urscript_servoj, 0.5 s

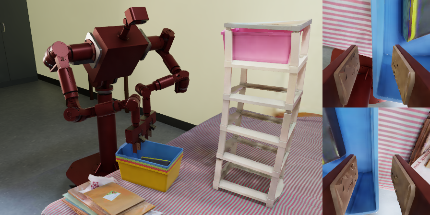R joints -21 86 47 -86 23 105 23, 357 -145 238, 0 1 -100, 37 -93 0, 30. L joints -11 103 18 -84 -65 80 -126, 235 34 217, -3 6 -100, 38 -92 -7, 30. Camera 1510 -999 1000, -70 63 -34, 67 75 0
servoj([-0.3608, 1.5075, 0.8224, -1.5052, 0.3979, 1.8348, 0.4016]) # right
rq_move(151) # right
servoj([-0.1973, 1.8005, 0.3187, -1.4606, -1.1367, 1.3991, -2.2000]) # left
rq_move(152) # left

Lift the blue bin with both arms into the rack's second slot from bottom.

servoj([-0.3696, 1.5042, 0.8187, -1.4960, 0.3934, 1.8166, 0.3975]) # right
rq_move(152) # right
servoj([-0.1916, 1.8139, 0.3258, -1.4328, -1.1428, 1.3998, -2.1909]) # left
